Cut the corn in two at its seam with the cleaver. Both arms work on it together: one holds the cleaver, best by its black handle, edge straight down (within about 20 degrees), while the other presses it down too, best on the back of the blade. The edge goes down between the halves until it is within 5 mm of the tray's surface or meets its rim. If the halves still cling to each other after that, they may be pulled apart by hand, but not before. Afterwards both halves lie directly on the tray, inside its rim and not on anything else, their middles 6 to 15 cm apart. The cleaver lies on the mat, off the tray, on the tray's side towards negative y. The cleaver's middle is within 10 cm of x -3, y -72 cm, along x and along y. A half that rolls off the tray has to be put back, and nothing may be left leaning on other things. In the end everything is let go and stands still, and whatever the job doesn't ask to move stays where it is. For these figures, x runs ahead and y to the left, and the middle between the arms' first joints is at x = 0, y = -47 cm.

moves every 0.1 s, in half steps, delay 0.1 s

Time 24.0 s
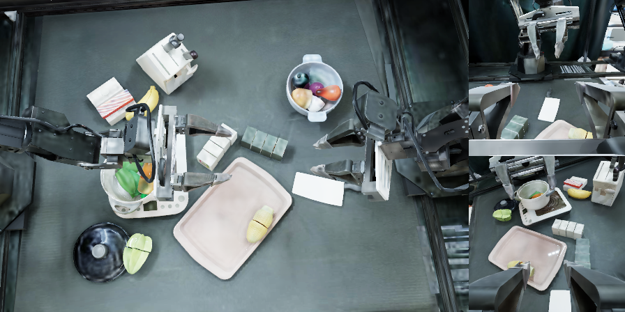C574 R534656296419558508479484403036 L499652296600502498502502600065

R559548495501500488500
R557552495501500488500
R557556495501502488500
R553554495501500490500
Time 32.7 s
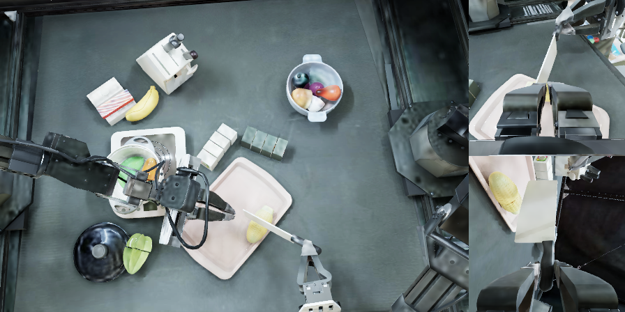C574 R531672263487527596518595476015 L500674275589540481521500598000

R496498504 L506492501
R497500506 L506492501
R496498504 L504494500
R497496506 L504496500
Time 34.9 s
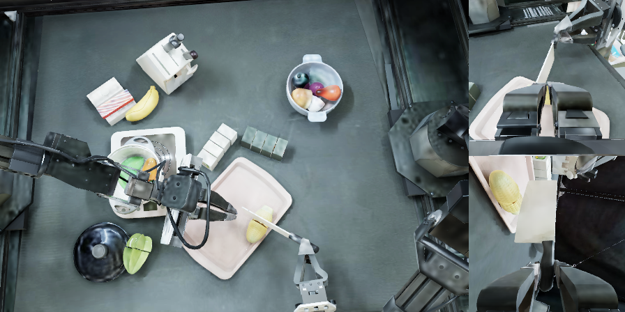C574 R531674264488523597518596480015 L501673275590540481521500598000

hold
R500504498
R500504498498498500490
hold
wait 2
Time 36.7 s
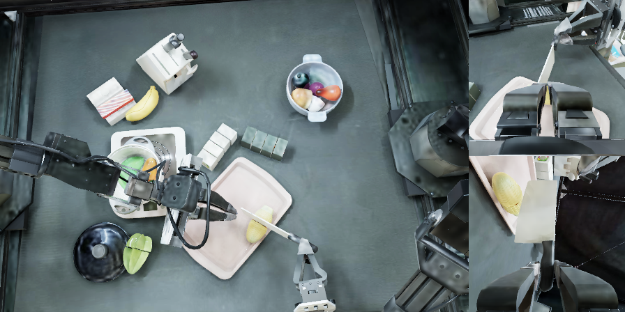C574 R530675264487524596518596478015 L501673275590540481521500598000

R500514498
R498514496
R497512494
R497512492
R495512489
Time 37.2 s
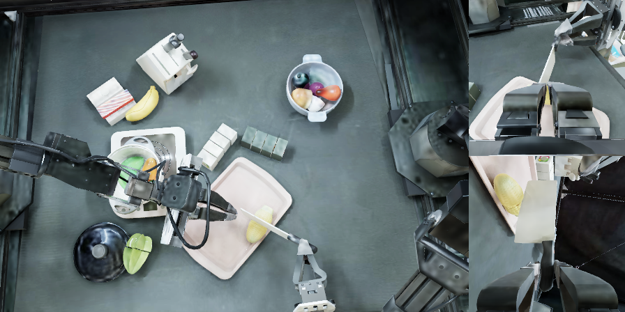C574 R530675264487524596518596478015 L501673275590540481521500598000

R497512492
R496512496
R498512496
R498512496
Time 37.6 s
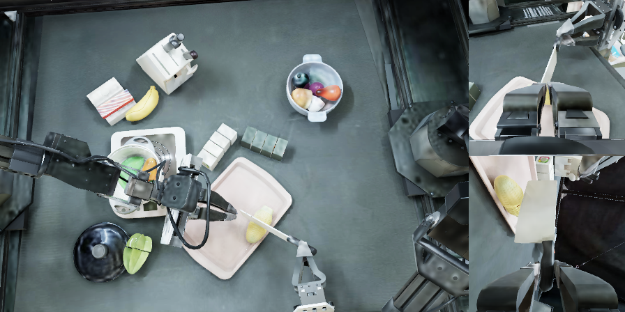C574 R530675263488524596517596478015 L501673275590540481521500598000

R498512496
R498512496
R498510498
R500510498
R500508498
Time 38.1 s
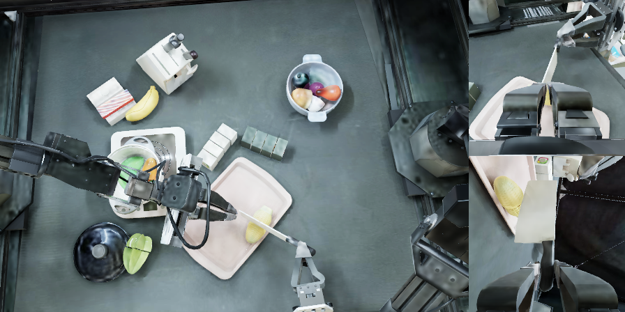C574 R529676263487523597517596479015 L501673275590540481521500598000

R502506498
R502506500
R502506500
R502506500
R502504500
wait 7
R504496502
R504490504
R505490509
R507488511
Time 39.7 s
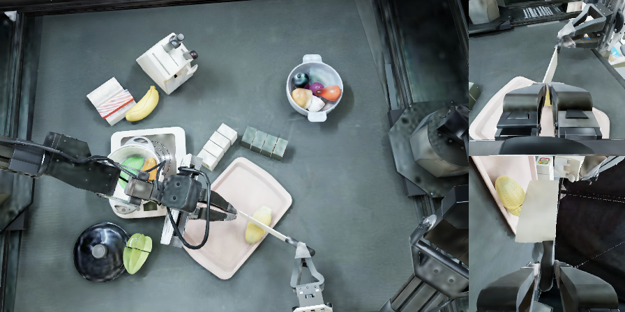C574 R529676263487523596517596479015 L501673275590540481521500598000

R507490509
R505490507
R506490505
R504490504
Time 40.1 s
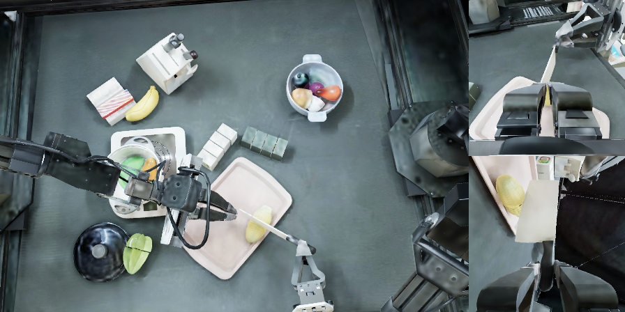C574 R530676264487523596518596479015 L501673275590540481521500598000

R504490502
R504490504
R504490502
R502492502
R500492502
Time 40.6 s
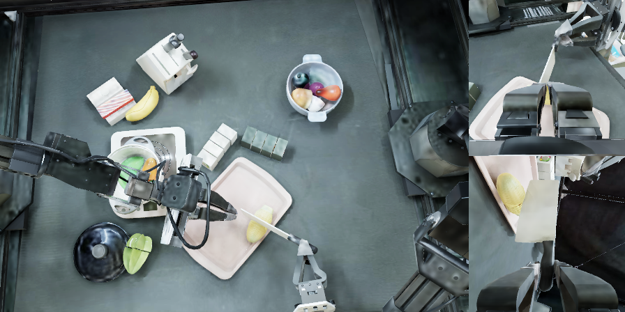C574 R531676264487524596519596479015 L501673275590540481521500598000

R498494502
R496494502
R498496502
R498496502
R498496500
hold
R498496500
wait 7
R500500500
R500500502
R500506502
R502510502
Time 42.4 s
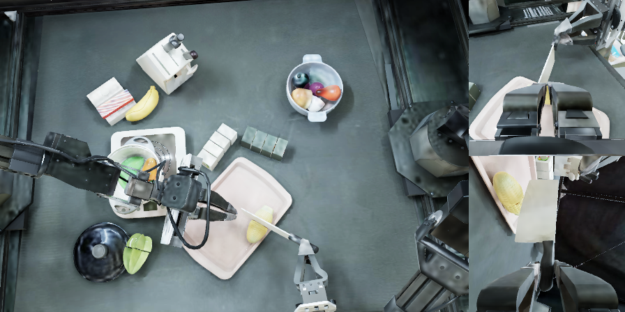C574 R531675264487524596518596479015 L501673275590540481521500598000

R500514502
R502518502
R502516504
R502514502
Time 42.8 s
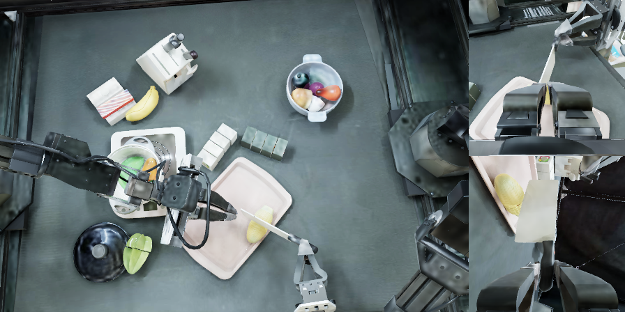C574 R531676264487524596517596478015 L501673275590540481521500598000

R502512502
R502512502
R502512502
R502512502
R502512502
R502510502
R502510502
R502508502
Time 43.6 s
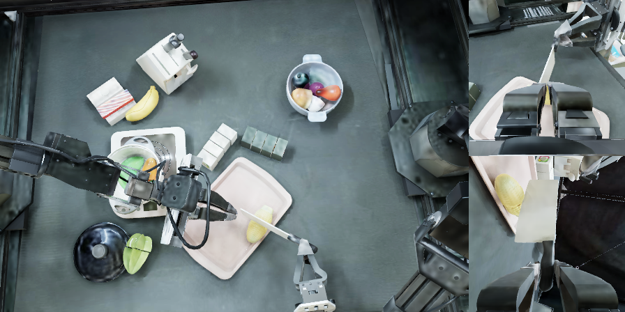C574 R530676264487523596517596479015 L501673275590540481521500598000

R502508500
R502506500
R502504500
R500504500
R500504500
R502504500
R502504500
R502504500
hold
R502504500
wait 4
R502504502
R502504502
R504510504
R504512504
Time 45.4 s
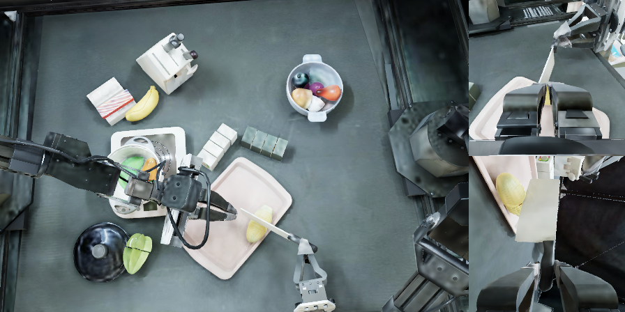C574 R531677265487523597517596480015 L501673275590540481521500598000

R504510502
R502508500
R502508500
R502508500
R502508500
R502508500
R502506500
R502508500
R502508500
R502506500
R502508500
R502508500
R502506500
R502506500
R500498498
R500490496
R500486496
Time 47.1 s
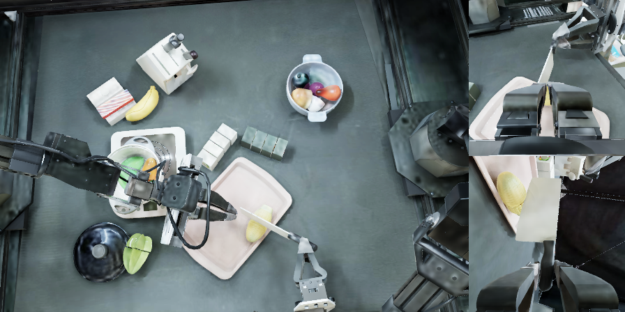C574 R531677265487522597517596480015 L501673275590540481521500598000

R500482496
R500484496
R498486496
R498486496
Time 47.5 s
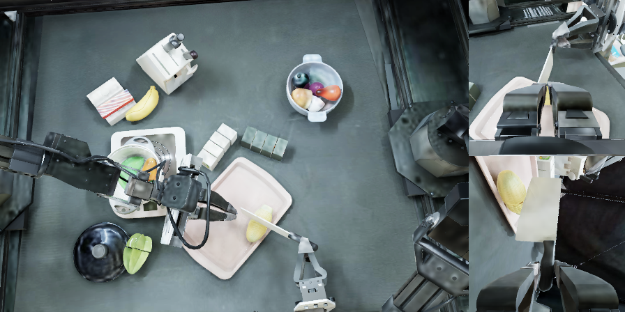C574 R531677265487522597519596481015 L501673275590540481521500598000

R498486496
R498486496
R498486496
R498488496
R498488496
R498492498
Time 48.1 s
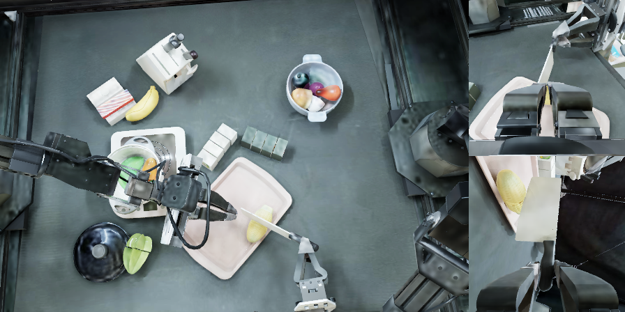C574 R531676265488523597520596480015 L501673275590540481521500598000

R498492498
R496494500
R496494498
R498496500
R498496500
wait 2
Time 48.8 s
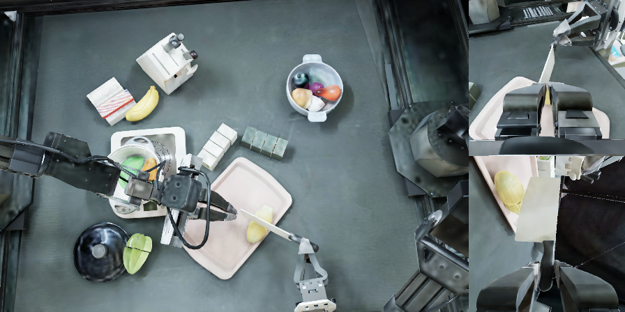C574 R531676265488524596519596479015 L501673275590540481521500598000

hold
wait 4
R500500498504504498490
R500500498509508495490
R500504500509506495490
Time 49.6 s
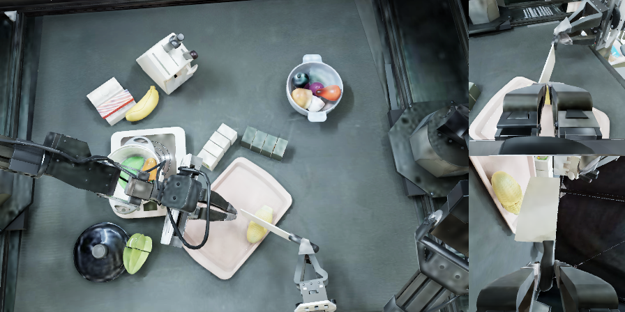C574 R531674264488523597518596479015 L501673275590540481521500598000

R500512504507502495490
R500514504505500494490
R500514504505500494490
R500514504505500494490
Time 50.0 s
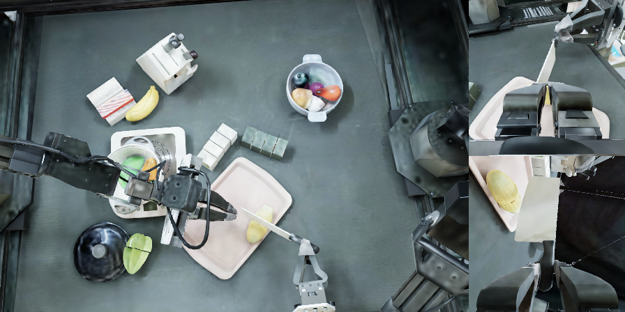C574 R531674264490522597518596480015 L501673275590540481521500598000

R502514504505500494490
R500510502
R500508502
R500504502
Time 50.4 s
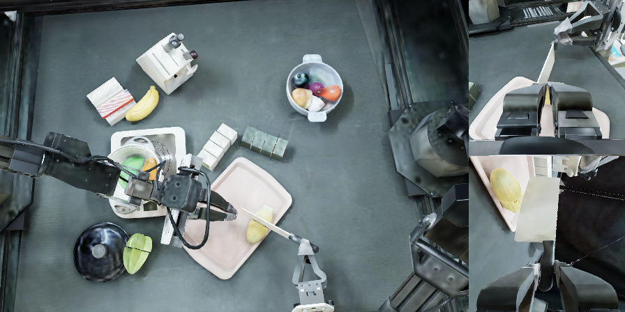C574 R531675264491520597520596482015 L501673275590540481521500598000

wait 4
R500502500
R502504500
R500506500
R500508500
R502506500
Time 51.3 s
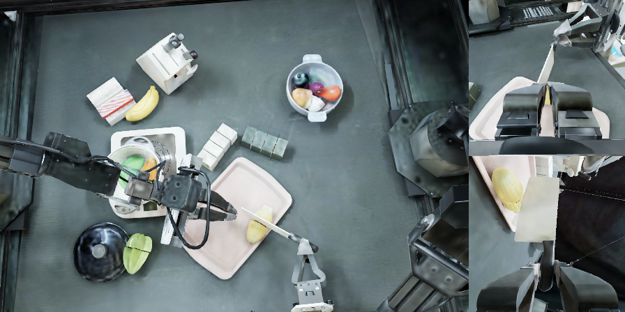C574 R531676264491520598521596482015 L501673275590540481521500598000

hold
hold
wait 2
R502504500
R502506500
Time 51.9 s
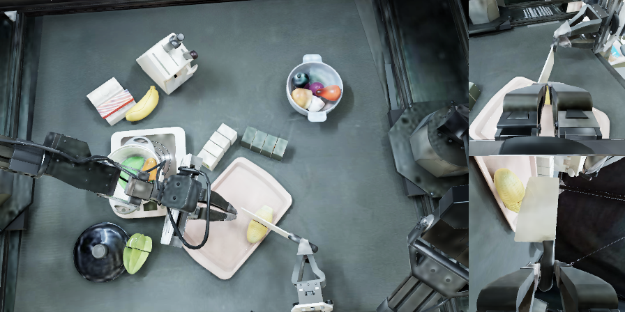C574 R531676264491520598520596482015 L501673275590540481521500598000

R502510502
R502512502
R502510502
R502510502
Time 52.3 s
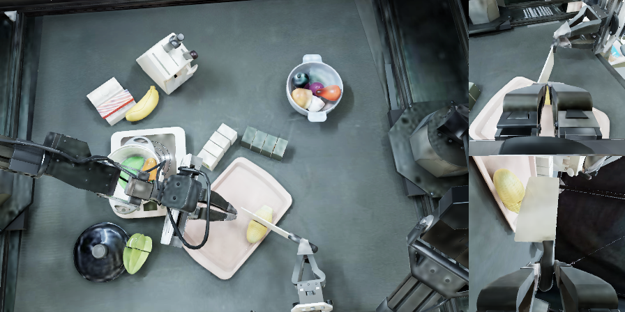C574 R531677264491520598519597482015 L501673275590540481521500598000

R502508502
R502508502
R502508502
R502508502
R502508500
R502506500
R502506500
R502504500
R502504500
R502504500
R502504500
R502504500
hold
R502504500
R502504500
R502504500
hold
R502504500
hold
R502504500
hold
R500504498
R500504498
R498504496
R501504494
R501502494
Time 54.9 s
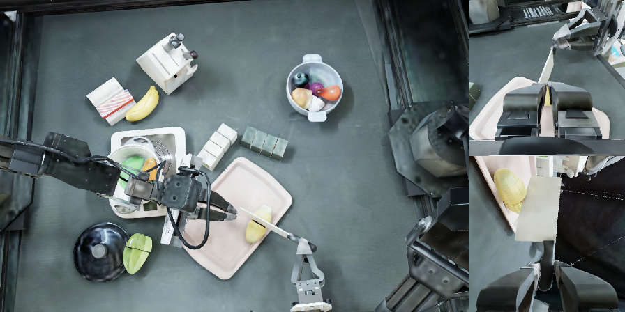C574 R530677265490519598519597483015 L501673275590540481521500598000

R500504496
R501502494
R501502494
R501502494
R500502496
R501502494
R500502496
R498502496
R500502496
R501502494
R500502496
R501502494
R501502494
R501502494
R499502494
R499502492
R499502494
R499502494
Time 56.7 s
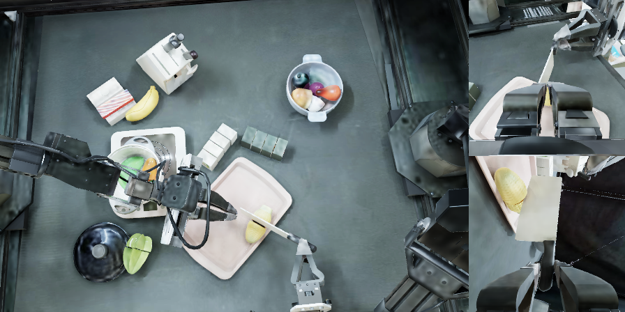C574 R530678265490518598519597484015 L501673275590540481521500598000

R499500494
R499500494
R499500494
R499500494
R499500494
R499500494
R499500494
R499502494
R499502494
R499500494
R499500494
R500494496498500500490
R502486498498500502490
R500486498
R500488500
R500488498
R500488498
R500488498
R500488498
R500490496
R500490498
R498492498
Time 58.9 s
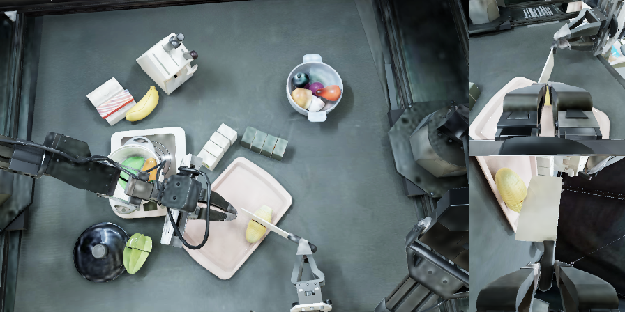C574 R531677265491519598519597483015 L501673275590540481521500598000

R498492500
R498494500
R498494500
R498496500
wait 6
R500502498
R502506500502502500490
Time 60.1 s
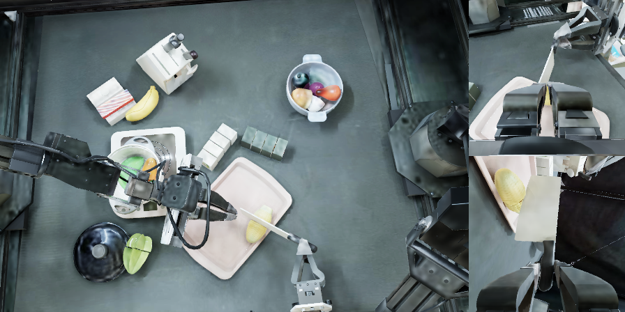C574 R531677264491519598519597483015 L501673275590540481521500598000

R502510502504500498490
R502514502
R502514502
R502514502
R502514502
R502514502
R502514502
R502510500
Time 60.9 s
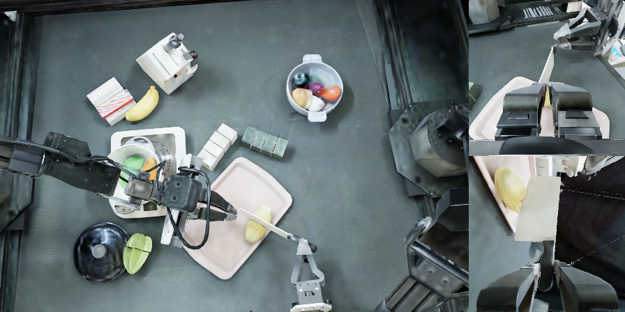C574 R530677265490518598518597484015 L501673275590540481521500598000

R502508500
R502506500
R504504500
R502504500
R502504500
hold
R502504500
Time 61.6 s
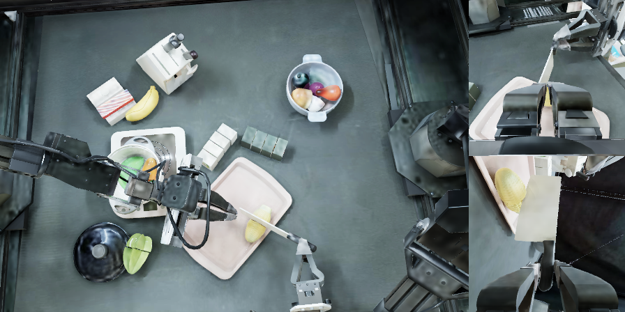C574 R530678265490517598518597485015 L501673275590540481521500598000

R502504500
R498494500
R496492502
R496492500
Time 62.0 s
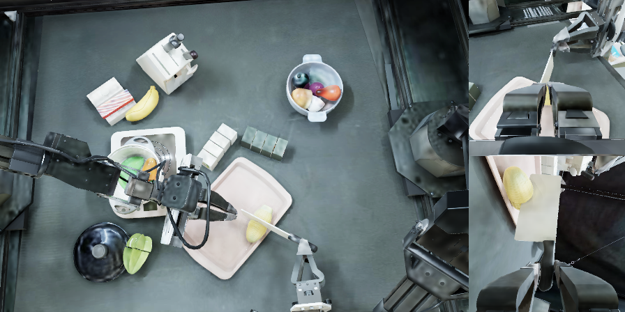C574 R531679265491518598521596484015 L501673275590540481521500598000

R498494500
R498494500
R498496500
hold
hold
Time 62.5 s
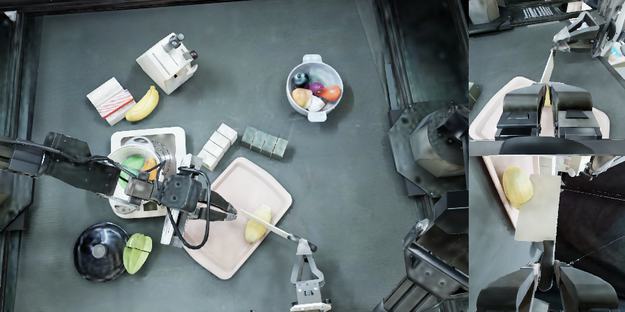C574 R531679265491518598520597484015 L501673275590540481521500598000

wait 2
L528506497
L557510491
L567516490
L563518488
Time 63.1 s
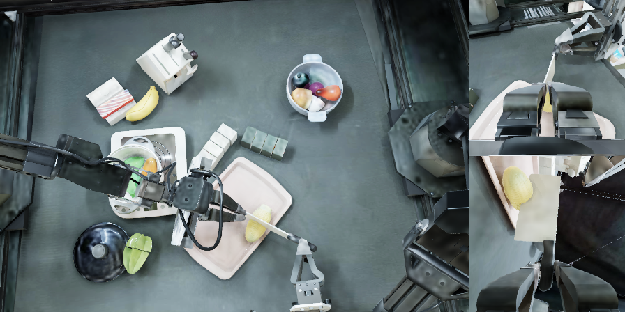C574 R531679265491518598520597485015 L506674275590540481521500598000

L539512490
L521514492
L512516495
R500500500 L509520495
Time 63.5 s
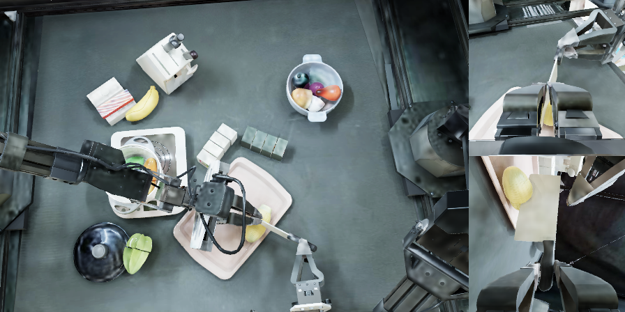C574 R531679265491518598520597485015 L512678274589541481521500598000

R500502500 L506518497
R502508500 L506518497
R500512500498500502490 L504520496
R498510502 L502516498
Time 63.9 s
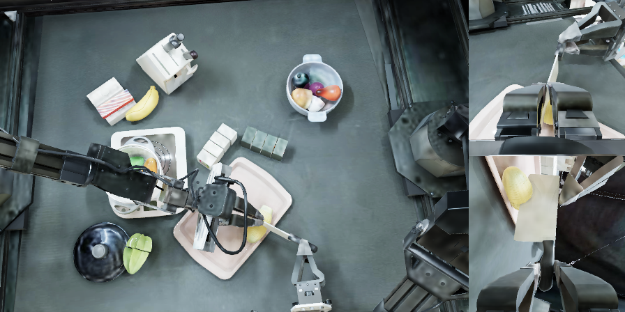C574 R531679264491519598520597483015 L513681273590539481521500598000

R498514504 L500518498
R498516504500500502490 L500520498
R498514504 L500518498
R497518506 L498522500
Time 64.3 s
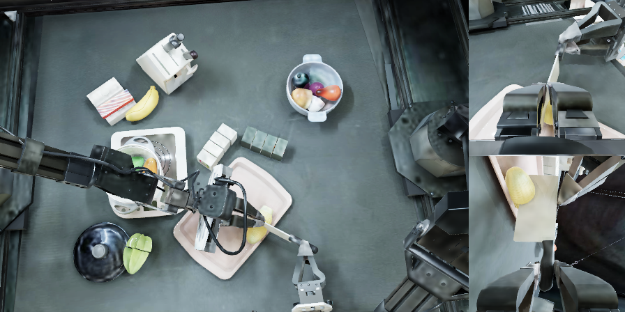C574 R532680264491520598519597482015 L513682273590538480521500598000

R495520508500500498490 L498526500
R495518508 L498528502
R495516506 L498528500
R495516508 L496528498
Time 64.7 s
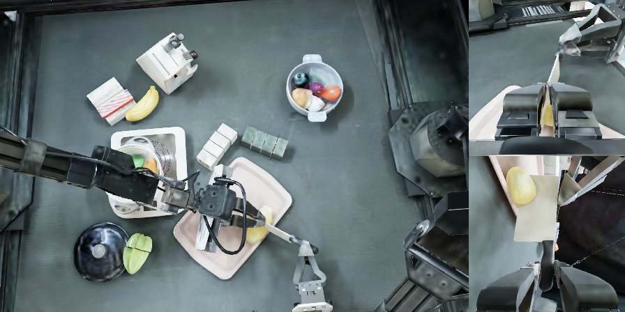C574 R532681264491521597516597481015 L514682273591537480521500598000

R493514507 L496528500501500506500
R493514507 L494528497501500506500
R495508508 L496518500
R495504508 L496514502
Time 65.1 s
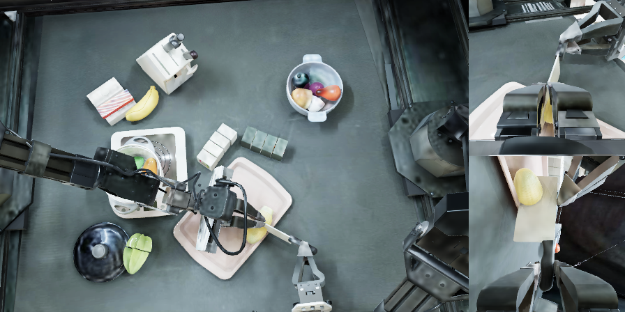C574 R532682264491522597518596480015 L514685273591538480521501598000

R495504508 L498512500
R495504508 L498512500
R497504508 L496512500
R495504508 L496514502
R495504506 L496512500
R495502506 L496512502
R497502506 L496514502
R495502506 L498510502
R495502506 L496514502
R497502506 L498510502
R497502506 L496514500
R497502506 L496512502
R497502506 L498510502
R497502506 L496512502
R497506506 L496516502
R497508506 L498518500
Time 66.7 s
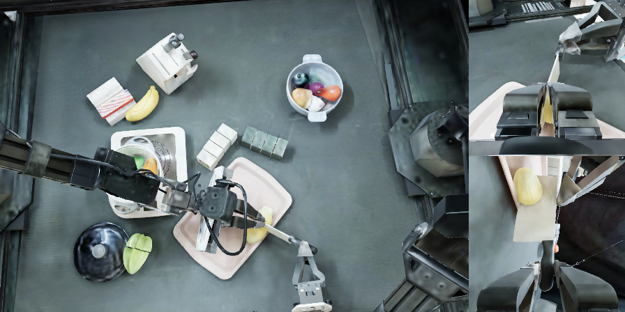C574 R532683264490520597519597482015 L514685273591538480521501598000

R497508506 L496522502
R496506504 L496526502
R496506504 L496522502
R495506506 L496522502
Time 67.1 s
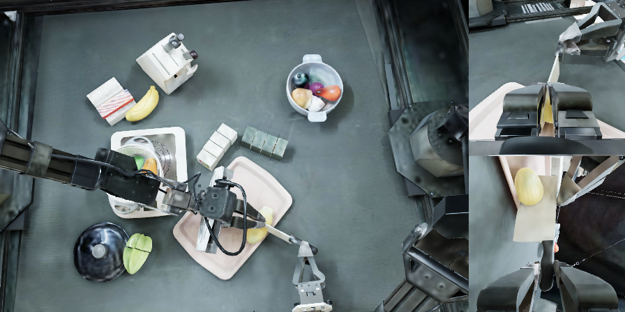C574 R532683264490520597519597482015 L514685273591537480521500598000

R495506506 L496522504501500506500
R495506506 L496520502
R495506506 L496520504
R495506506 L496520504
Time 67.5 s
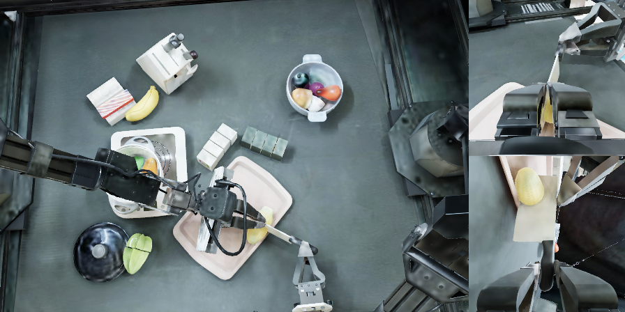C574 R532683264490520598519597482015 L514685273591537480521500598000

R495506506 L496520504
R495506506 L496522502
R493506505 L496520502
R495506506 L496520504
R495506506 L496520504
R493506505 L496520504
R495506506 L496520504
R493506505 L496522504
R495506506 L496520504
R495506506 L496496504
R493506505 L496472504
R493506505 L492464495501500508500
R498506504 L491458487501500506500
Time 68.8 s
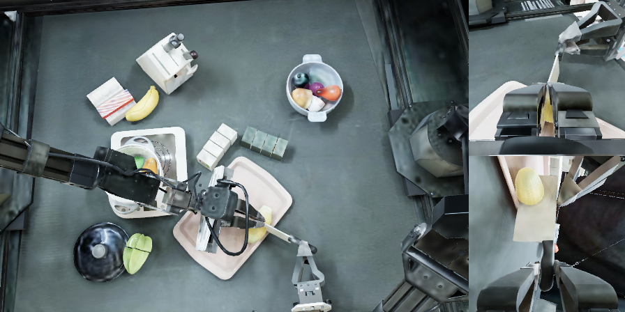C574 R532683264490520598519597482015 L514685273590539480521500598000

R502504498 L489462471503500506500
R509504493 L486472457503500508500
R509504491 L486490457501502508500
R507502491 L491502467499500506500
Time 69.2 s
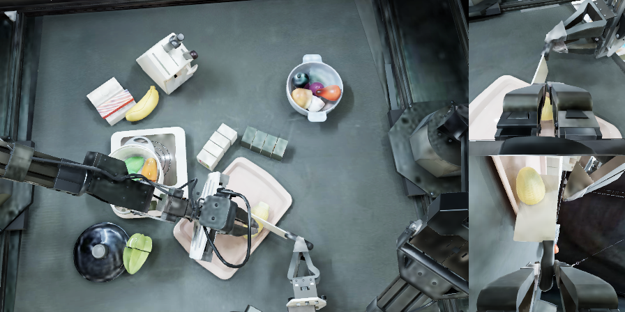C574 R530683266492520598518597482015 L510684269586548482521499598000

R507502491 L499514484
R505502492 L503530492
R507500495498498502490 L504538496
R508500497494498503490 L504536498
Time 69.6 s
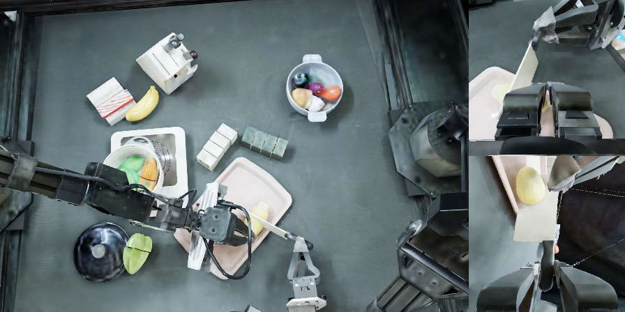C574 R530683266492520598518597482015 L509688266585550482520500598000

R506498499489498505490 L502530498
R506496501483498507490 L500528498
R506496503481498508490 L500522502
R508498503481498508490 L501512508
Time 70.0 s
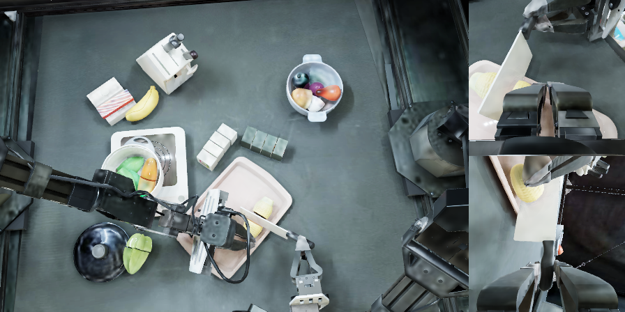C574 R531684267490524597514596477015 L509693264585549481522500598000

R508494505486500505490 L499508512
R509490507492500501490 L501506514
R514490517 L501506514
R522488526 L499506514
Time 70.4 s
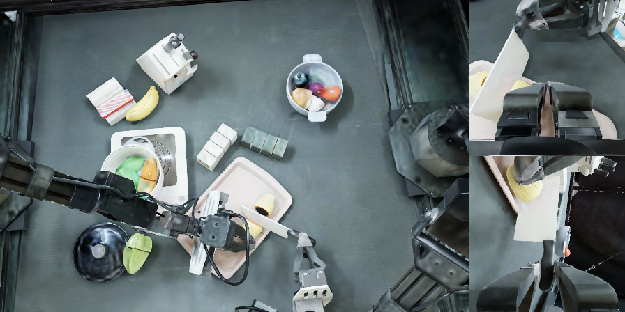C574 R532684268488530595511595471015 L510694264585549481522500597000

R523488534 L501484514
R521488536 L501460510
R516488528 L495430508500500498514
R508486521 L492404501499500494510
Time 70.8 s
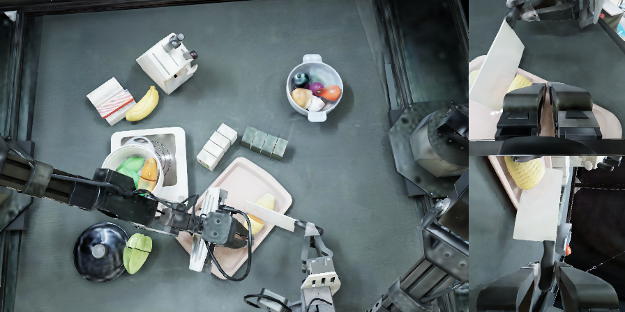C574 R536685273488531594512595470015 L509693266584551482521500598001

R505486516 L488410495499502494506
R501484512 L474416496498502496519
R499482508 L462418499498502498519
R497482506 L456418498498502496510
